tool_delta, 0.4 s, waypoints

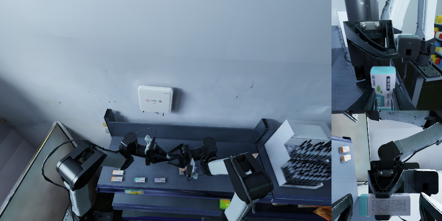R 41 719 348, -99 0 -17, 0 -100 2, 77. L 26 721 353, 97 1 -23, -23 -2 -97, 19. Camera 887, 2 75 67, 100 -3 0

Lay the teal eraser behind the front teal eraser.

R489515463504497528501 L495492441505468489487
